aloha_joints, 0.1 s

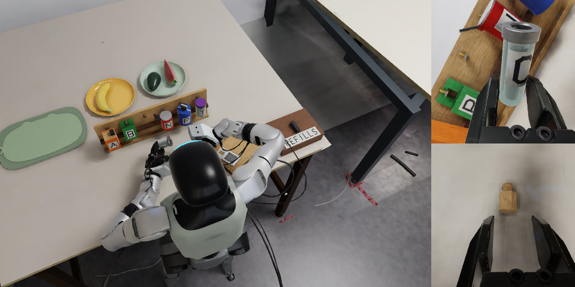R joints -56 -58 79 12 53 -1 46, 285 -64 40, 6 77 -63, 100 -9 -1, 36. L joints -16 43 -50 -23 17 27 17, 330 40 89, 90 -42 -7, -27 -43 -86, 24. Camera -331 101 1104, 49 -21 -84, -38 -93 1
[-0.278, 0.748, -0.881, -0.394, 0.290, 0.479, 0.295, 0.29, -0.982, -1.013, 1.372, 0.201, 0.922, -0.012, 0.812, 0.43]

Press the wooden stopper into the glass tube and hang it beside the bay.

[-0.278, 0.748, -0.881, -0.394, 0.290, 0.479, 0.295, 0.00, -0.963, -0.929, 1.384, 0.238, 0.892, -0.016, 0.772, 0.44]
